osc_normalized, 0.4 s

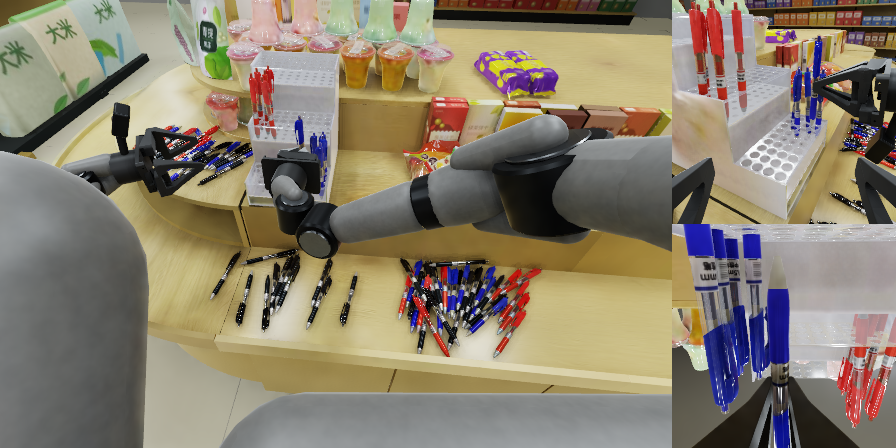R 620 129 293, 99 -11 -10, 11 99 0, 9. L 600 331 303, 38 -92 0, -92 -38 0, 90. Base. Camera 65 59 663, 70 0 -72, 0 -100 0

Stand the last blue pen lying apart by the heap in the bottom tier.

[0.002, 0.007, -0.061, 0.008, -0.004, 0.001, 1.00, 0.000, 0.000, 0.000, 0.000, 0.000, 0.000, -1.00, 0.000, 0.000, 0.000]
